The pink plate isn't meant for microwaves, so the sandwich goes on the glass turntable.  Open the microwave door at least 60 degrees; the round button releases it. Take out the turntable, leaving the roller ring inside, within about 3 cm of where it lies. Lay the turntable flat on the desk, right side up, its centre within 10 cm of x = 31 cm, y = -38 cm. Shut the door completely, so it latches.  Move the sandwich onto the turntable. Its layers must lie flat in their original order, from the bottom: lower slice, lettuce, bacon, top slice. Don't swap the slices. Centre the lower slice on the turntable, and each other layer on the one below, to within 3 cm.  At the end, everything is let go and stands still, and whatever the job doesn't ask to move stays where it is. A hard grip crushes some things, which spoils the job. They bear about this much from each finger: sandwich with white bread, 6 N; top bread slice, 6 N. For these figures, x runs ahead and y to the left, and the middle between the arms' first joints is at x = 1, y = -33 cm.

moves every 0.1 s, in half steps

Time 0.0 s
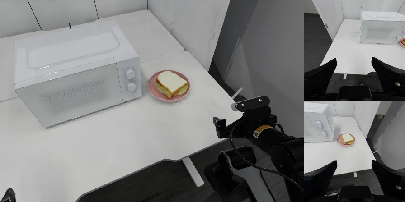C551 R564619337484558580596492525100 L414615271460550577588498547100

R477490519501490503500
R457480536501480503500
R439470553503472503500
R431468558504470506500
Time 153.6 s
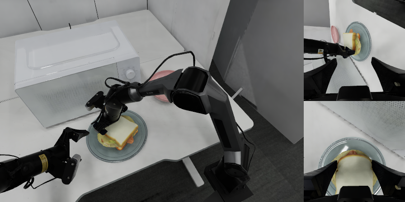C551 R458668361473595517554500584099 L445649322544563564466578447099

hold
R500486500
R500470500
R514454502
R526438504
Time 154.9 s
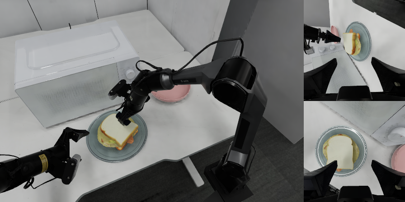C551 R482654364474595517553499585099 L445649322544563564466578447099

R575476513
R577478512498504504500
R577480512500504504500
R573482511500504504500
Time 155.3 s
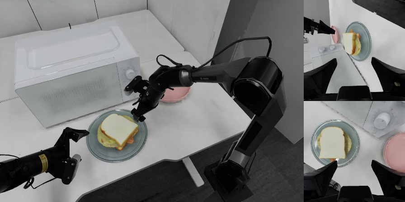C551 R494651365474595517555500584099 L445649322544563564466578447099

R551486508
R540486508
R536488508500504504500
R536488506
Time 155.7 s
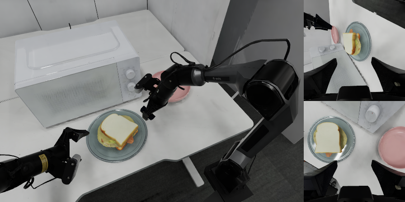C551 R503650367474595518556500583099 L445649322544563564466578447099

R533490505
R526490504
R520490504
R518492503
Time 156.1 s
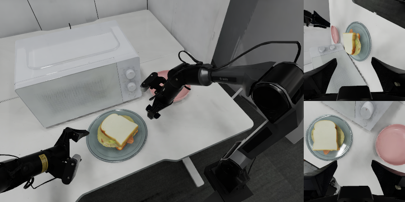C551 R507649368473594518556500583099 L445649322544563564466578447099

R518492503
R519494501497502501500
R517494501
R512494498
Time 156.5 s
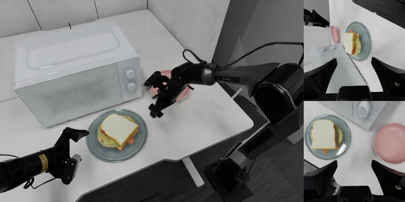C551 R510648368473594519557500582099 L445649322544563564466578447099

R508496497
R504496495
R504496495
R503496497
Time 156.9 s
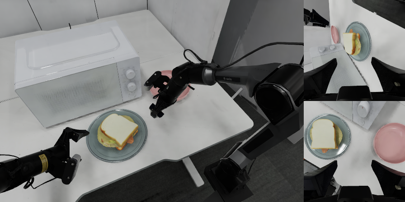C551 R510648368473594518557500582099 L445649322544563564466578447099

R503496497
R502496496
hold
hold
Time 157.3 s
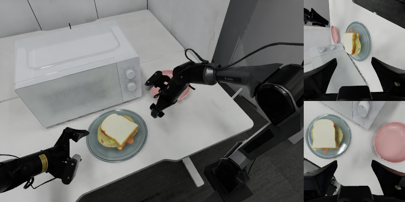C551 R510648368473595518557501582099 L445649322544563564466578447099

hold
hold
hold
hold
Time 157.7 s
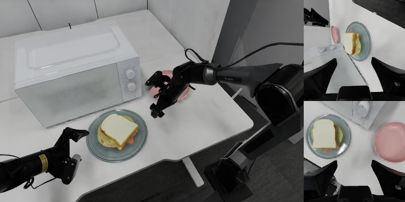C551 R510648368472595517557501582099 L445649322544563564466578447099

hold
hold
hold
hold
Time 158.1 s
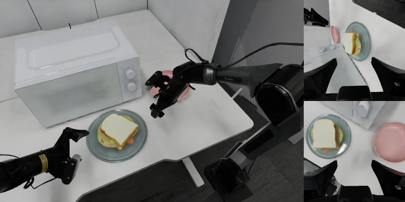C551 R510648368472595517557501582099 L445649322544563564466578447099

hold
hold
hold
hold
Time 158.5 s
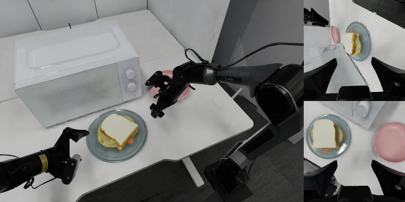C551 R510648368472595517557501582099 L445649322544563564466578447099

done
